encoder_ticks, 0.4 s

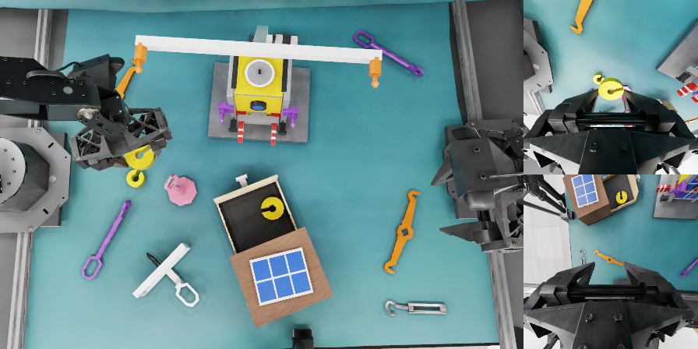R joints 26 -45 45 -4 64 29, -86 -265 214, -13 41 -90, 99 1 -14, 63. L joints 12 -13 44 -8 58 -93, 27 213 89, -11 -4 -99, 32 -95 0, 52. Camera -150 0 778, 20 -1 -98, -2 -100 0
2342,1542,2559,2003,2778,2380,63,2179,1903,2550,1956,2708,993,52

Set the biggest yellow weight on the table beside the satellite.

2342,1542,2559,2003,2778,2380,63,2248,1972,2574,1945,2623,959,40
